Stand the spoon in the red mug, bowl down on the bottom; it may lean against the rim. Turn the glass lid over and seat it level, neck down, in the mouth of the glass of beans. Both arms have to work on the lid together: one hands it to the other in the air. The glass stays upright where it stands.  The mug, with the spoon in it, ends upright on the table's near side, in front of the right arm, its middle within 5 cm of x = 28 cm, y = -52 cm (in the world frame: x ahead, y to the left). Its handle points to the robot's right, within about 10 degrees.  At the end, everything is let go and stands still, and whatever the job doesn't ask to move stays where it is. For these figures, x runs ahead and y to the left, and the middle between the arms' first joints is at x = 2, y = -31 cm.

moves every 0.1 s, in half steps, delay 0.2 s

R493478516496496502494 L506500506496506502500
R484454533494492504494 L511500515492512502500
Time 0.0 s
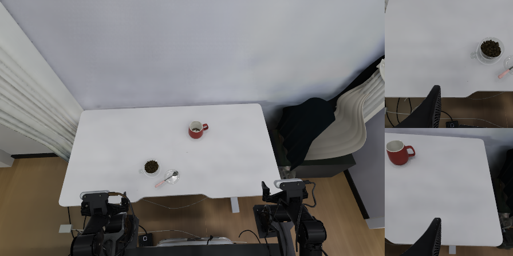C560 R581701307496562578600496508100 L423704295492567573600502510100

R477438551492490506488 L517502521488516501492
R473434563492490506490 L521500527488520501492
R472438569492488506495 L522496529490520501500
R479454553496490504500 L519494525494516502500
R479460557496492504491 L519494525494516502495
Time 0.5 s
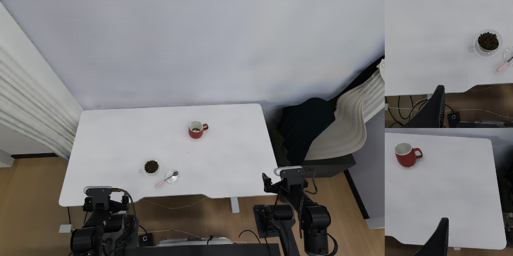C560 R577691315490567573599500514086 L425705298496574567600504502093

R475464565494492504491 L519494527494518500495
R468460576492490504495 L520494531492520500500
R473468561496494504500 L517492527494516500500
R477476563496498502492 L519492527494516500493
R476480571494496502492 L520494529494518498493
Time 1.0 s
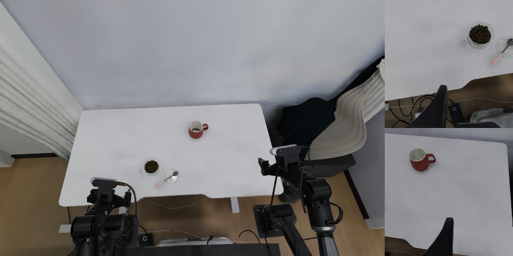C560 R572684326482571569598504521077 L428707301502579562600504492088

R470480583494494504500 L522498533492520498500
R475484565496494502500 L519496529496516498500
R471490565496494504492 L519498529496516498494
R466494570496494504492 L518500533494516498494
R462498580494494504500 L522502535492520498500
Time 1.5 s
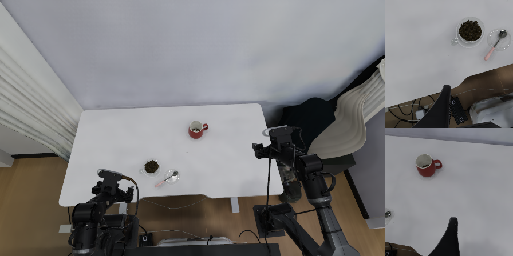C560 R567681340479574564597508522066 L431708306509583555598503480079

R469498562496494502500 L518498531496516496500
R467502562496494502493 L518500531496516496493
R460510568496494502493 L520504533494518496493
R454512578496494504500 L524508537492520496500
R465508560496496504500 L518504533496516496500
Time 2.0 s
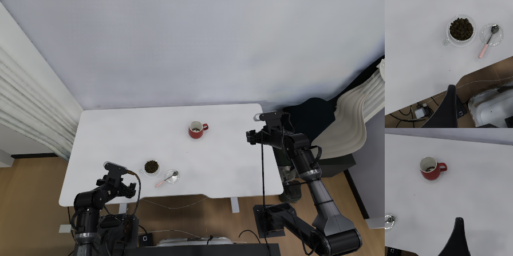C560 R561683353477577559596510525058 L434710310515587548595500470071

R465514558496496504493 L520508533496516496492
R461518562496496504493 L520512535494516494493
R452526572494494504500 L522516539492518494500
R463520554496496504500 L518510533494514496500
R463524552496496504494 L518514535494514494492
